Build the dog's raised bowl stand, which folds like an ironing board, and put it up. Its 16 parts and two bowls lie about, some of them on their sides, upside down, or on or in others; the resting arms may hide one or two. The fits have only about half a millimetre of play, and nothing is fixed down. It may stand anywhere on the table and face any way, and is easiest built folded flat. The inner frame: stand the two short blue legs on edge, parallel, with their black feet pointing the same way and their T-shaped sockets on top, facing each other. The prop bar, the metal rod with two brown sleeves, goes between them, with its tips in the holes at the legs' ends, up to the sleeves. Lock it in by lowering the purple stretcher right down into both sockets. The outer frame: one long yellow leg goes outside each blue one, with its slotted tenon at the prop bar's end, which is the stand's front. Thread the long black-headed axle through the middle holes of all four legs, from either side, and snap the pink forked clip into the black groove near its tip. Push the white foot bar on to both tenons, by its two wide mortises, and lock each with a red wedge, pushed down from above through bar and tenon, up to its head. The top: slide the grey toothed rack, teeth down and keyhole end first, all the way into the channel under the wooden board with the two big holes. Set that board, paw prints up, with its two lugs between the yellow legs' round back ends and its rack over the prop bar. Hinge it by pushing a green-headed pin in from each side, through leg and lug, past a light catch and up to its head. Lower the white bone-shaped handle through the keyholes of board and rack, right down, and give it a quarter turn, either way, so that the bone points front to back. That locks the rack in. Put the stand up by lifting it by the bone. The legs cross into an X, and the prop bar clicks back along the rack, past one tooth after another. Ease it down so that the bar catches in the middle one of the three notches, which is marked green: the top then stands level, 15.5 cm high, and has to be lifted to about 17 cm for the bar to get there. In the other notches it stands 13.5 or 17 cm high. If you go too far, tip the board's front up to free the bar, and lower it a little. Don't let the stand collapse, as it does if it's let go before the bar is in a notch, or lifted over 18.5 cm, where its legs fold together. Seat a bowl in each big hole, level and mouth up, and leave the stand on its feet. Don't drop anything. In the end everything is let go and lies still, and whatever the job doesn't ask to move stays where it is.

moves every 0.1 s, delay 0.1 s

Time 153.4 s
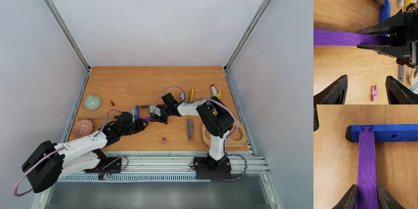C559 R491710341424565493493502600022 L484697329563564544571429501045

R500476503
R498474504503501503490
R498473504503501503490
R497474505503500504490
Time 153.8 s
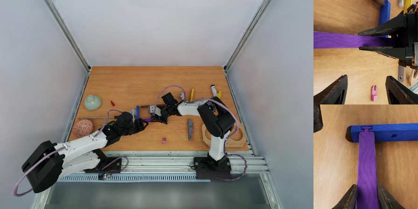C559 R491710341425566493494504600022 L484697329563564544571429501045

R497474506504500504490
R496474506504500504490
R496475506505500505490
R496475506505500505490
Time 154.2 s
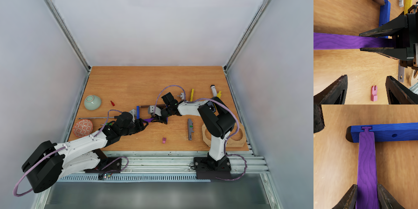C559 R491710340426567492494505600022 L484697329563564544571429501045

R496475507505500505490
R495476507505500505490
R495479507505500505490
R495486506503500504490
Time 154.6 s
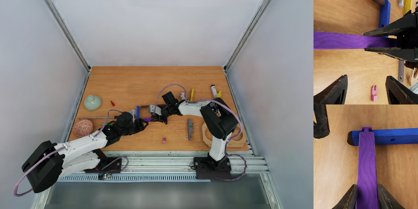C559 R491706340425566494494503600022 L484697329563564544571429501045

R496493505502500503490
R497498503
R498500502
R498500502
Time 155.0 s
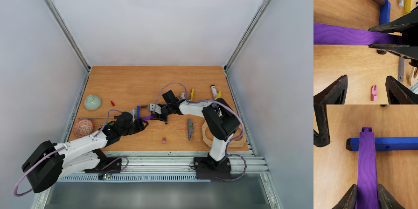C559 R491704341424565495495501600022 L484697329563564544571429501045

R498500501
hold
hold
hold
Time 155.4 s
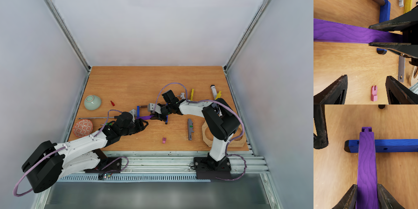C559 R490703342423564496495500600022 L484697329563564544571429501045

R501502499
R501503499
R501503499
R501503498
